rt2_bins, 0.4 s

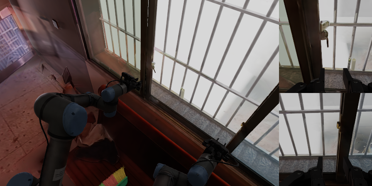R 812 -253 447, 93 0 -37, 0 -100 0, 35. L 847 370 449, 93 8 -37, 8 -100 -1, 31. Camera 207 -236 1359, 47 44 -76, 69 -73 0

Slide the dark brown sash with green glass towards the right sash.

0 174 140 105 128 111 128 177 192 130 101 129 114 129 179
